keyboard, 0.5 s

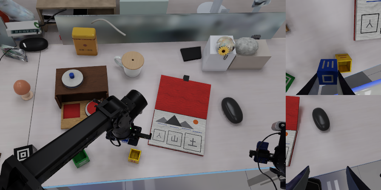R 430 696 232, 10 77 64, 99 0 -15, 59. L -4 768 275, 12 99 7, 96 -10 -26, 28. Camera 865, 6 86 50, 100 -7 0

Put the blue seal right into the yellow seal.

L> d9 f8 s46 i4 l6 x28
